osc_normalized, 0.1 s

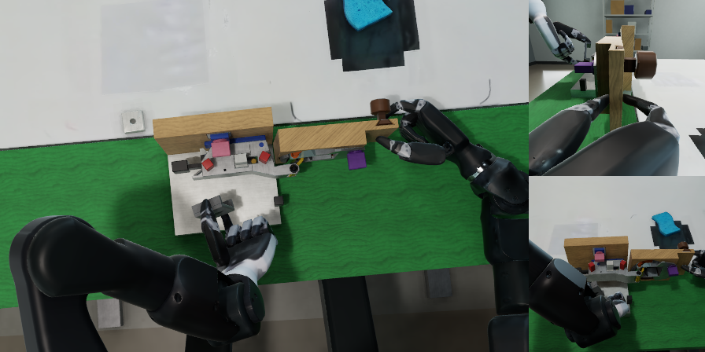R 514 -166 86, -6 100 0, 100 6 1, 13, tips 6 99 171, 8 133 184, -6 94 121, -25 98 124, -43 98 120. L 405 91 110, 88 43 -20, -5 -34 -94, 50, tips 4 107 165, 5 179 167, 14 113 108, 34 116 106, 51 119 104. Camera 306 23 1218, 13 -1 -99, -5 -100 0

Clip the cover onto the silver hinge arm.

[0.000, 0.000, 0.000, 0.000, 0.000, 0.000, 1.00, 0.000, 0.000, 0.000, 0.000, 0.000, 0.000, 0.000, 0.000, 0.000, 0.000, 0.000, 0.000, 0.000, 0.000, 0.000, 0.012, -0.031, -0.016, 0.090, -0.026, -0.056, 1.00, 0.000, 0.000, 0.000, 0.000, 0.000, 0.000, 0.000, 0.000, 0.000, 0.000, 0.000, 0.000, 0.000, 0.000, 0.000]
